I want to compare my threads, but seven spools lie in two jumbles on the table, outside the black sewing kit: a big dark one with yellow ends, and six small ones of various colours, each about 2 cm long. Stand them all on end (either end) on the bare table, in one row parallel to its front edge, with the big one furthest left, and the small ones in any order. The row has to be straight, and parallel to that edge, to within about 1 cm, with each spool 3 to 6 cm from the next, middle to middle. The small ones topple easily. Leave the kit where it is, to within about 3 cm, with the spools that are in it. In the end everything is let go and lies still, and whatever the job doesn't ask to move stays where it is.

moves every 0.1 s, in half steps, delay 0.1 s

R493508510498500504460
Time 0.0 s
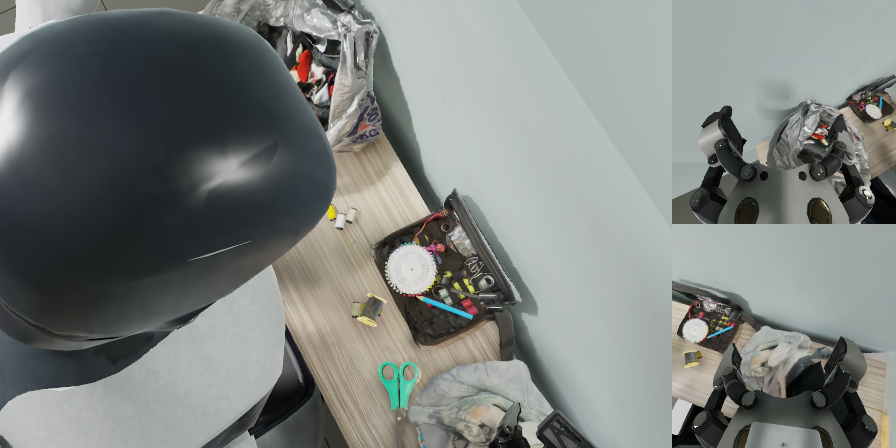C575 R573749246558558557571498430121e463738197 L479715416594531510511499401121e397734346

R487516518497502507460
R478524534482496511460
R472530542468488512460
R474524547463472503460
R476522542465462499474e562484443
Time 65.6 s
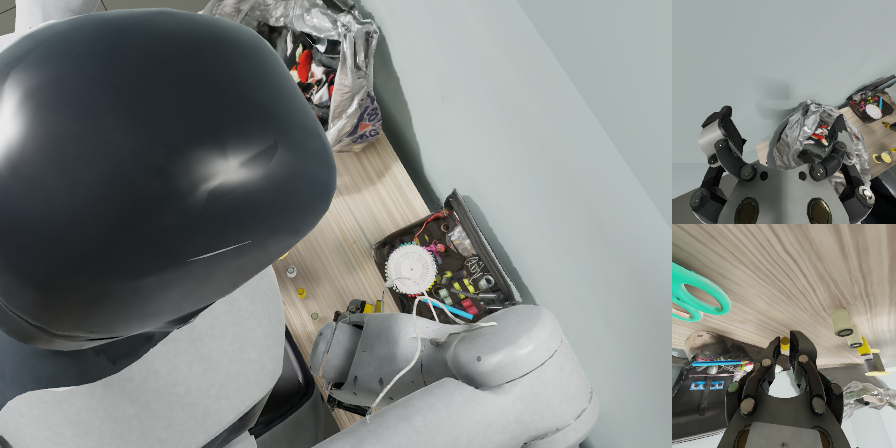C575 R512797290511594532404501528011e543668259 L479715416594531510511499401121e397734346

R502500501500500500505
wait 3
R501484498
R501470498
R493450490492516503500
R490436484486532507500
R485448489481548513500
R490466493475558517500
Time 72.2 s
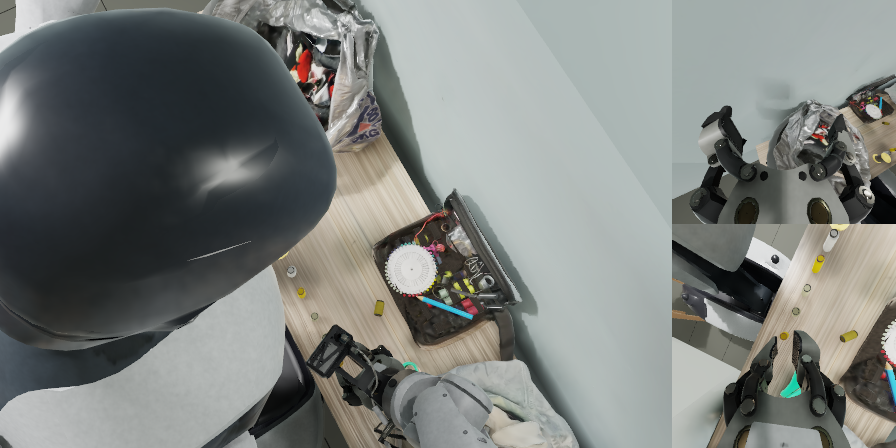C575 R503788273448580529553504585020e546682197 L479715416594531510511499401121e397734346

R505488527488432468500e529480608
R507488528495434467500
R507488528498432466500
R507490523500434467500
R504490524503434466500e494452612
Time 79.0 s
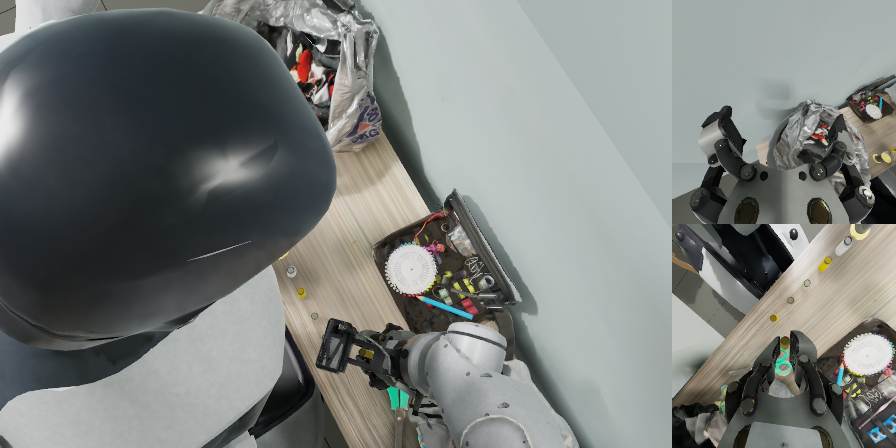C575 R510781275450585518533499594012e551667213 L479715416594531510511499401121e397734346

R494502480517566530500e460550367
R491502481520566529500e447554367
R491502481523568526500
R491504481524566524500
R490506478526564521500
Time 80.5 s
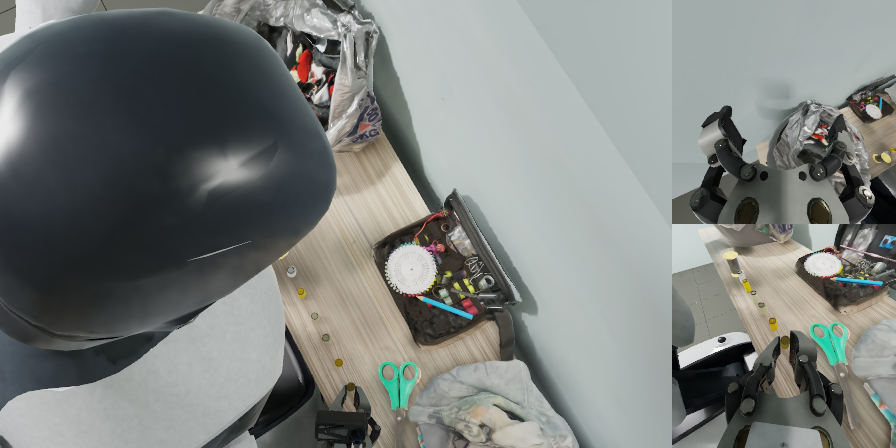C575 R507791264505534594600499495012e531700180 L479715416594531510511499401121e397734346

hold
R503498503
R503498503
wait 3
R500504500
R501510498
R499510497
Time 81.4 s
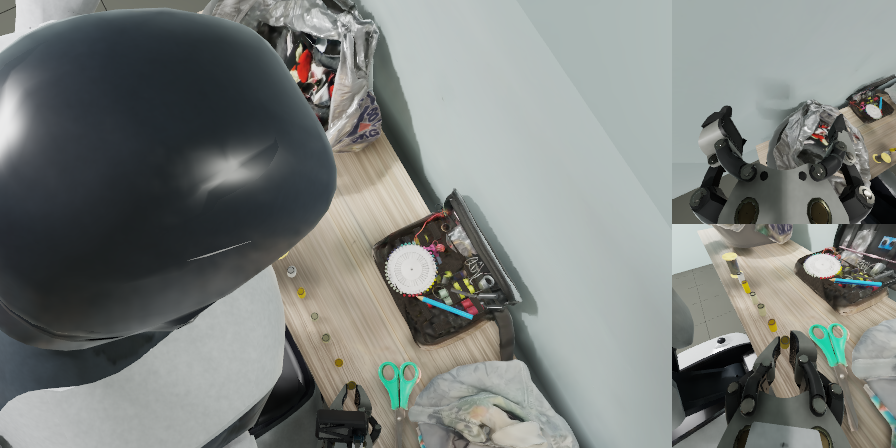C575 R508791264506533594600499494012e531700180 L479715416594531510511499401121e397734346

R499508497
R501506498500500500515
R501506498500500500515
R502506496497502501512
R503506495
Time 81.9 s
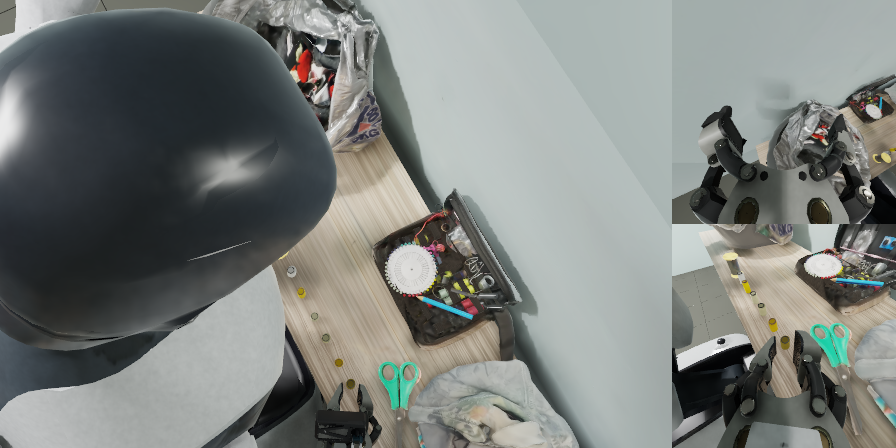C575 R507792265505532595600499495025e531701181 L479715416594531510511499401121e397734346

R503506495
R503506495
R503506495
R501498487
R503490479
R501466465
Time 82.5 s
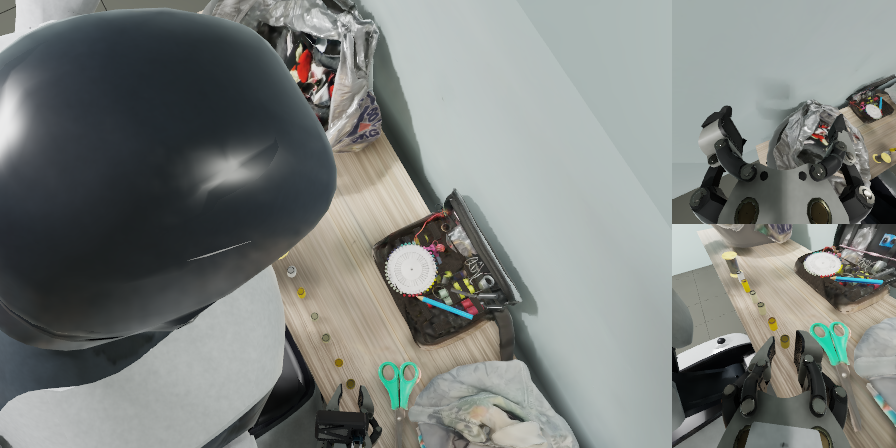C575 R507792263506533594600500494027e530699179 L479715416594531510511499401121e397734346

R498446457
R500430452496502500517
R504422453489502499517
R512420466485504500511
R519426478481508498500
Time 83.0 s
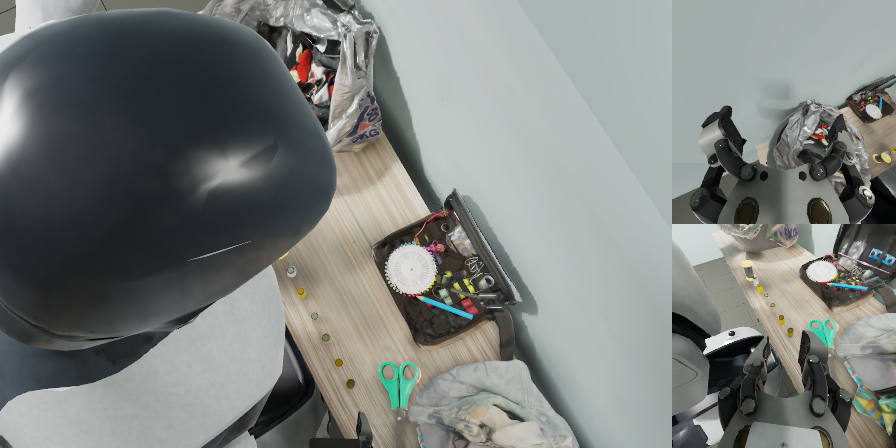C575 R504778253502540592600501498042e518683164 L479715416594531510511499401121e397734346

R524442491489508495500e396438458
R517458497495506496500e451462486
R499484497
R498492499
hold
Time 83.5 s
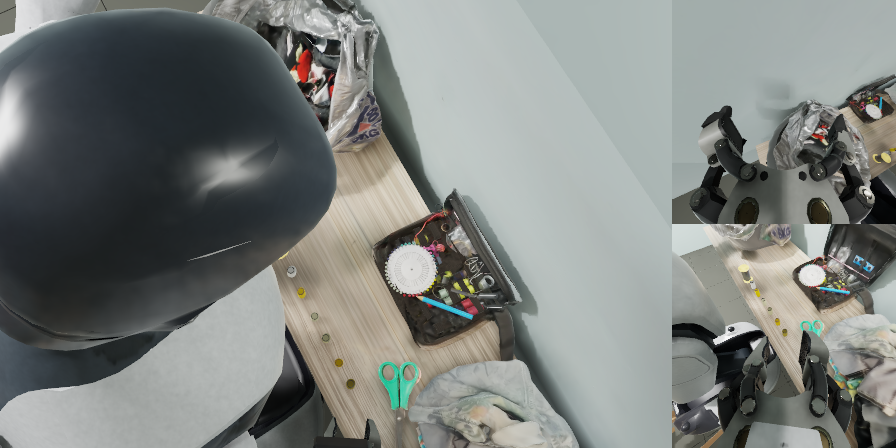C575 R507768251505547588600500494043e498671154 L479715416594531510511499401121e397734346

hold
hold
hold
hold
hold
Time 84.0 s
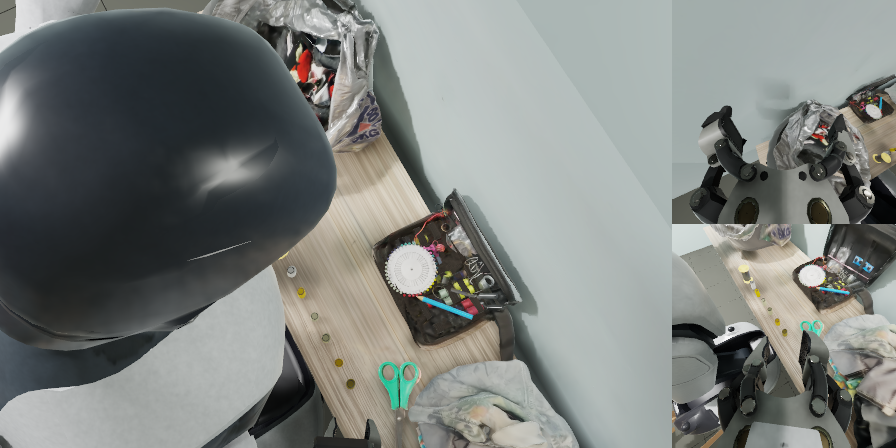C575 R507768251505546588600500494043e497671154 L479715416594531510511499401121e397734346

hold
hold
hold
hold
hold
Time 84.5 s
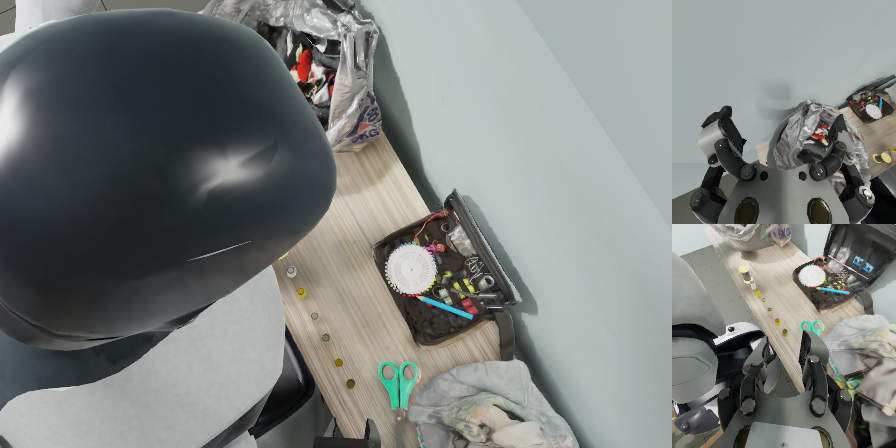C575 R507768251505546588600500494043e497671154 L479715416594531510511499401121e397734346

hold
hold
hold
hold
hold
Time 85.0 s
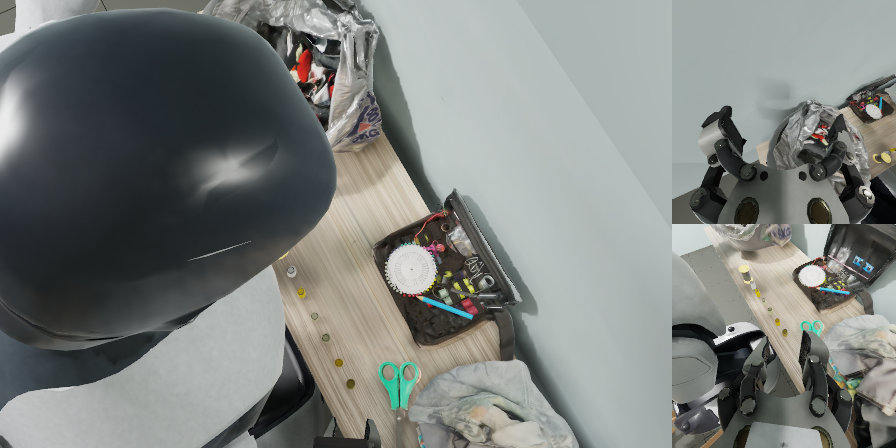C575 R507768251505546588600500494043e497671154 L479715416594531510511499401121e397734346

done
